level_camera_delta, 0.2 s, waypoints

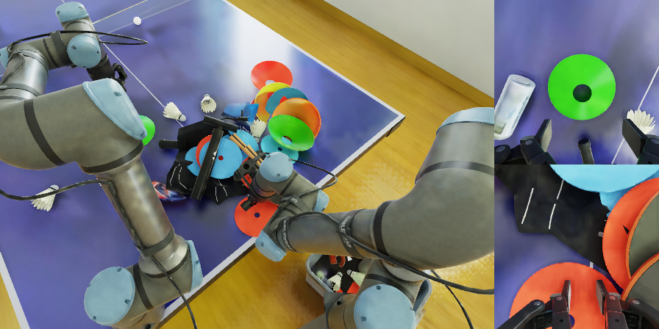R 21 907 452, -18 97 19, 70 0 71, 36. L -468 738 770, 0 100 -1, 49 1 87, 88. Camera 922, 0 83 55, 100 0 0

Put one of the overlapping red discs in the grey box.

R501493501499500500499 L500500500
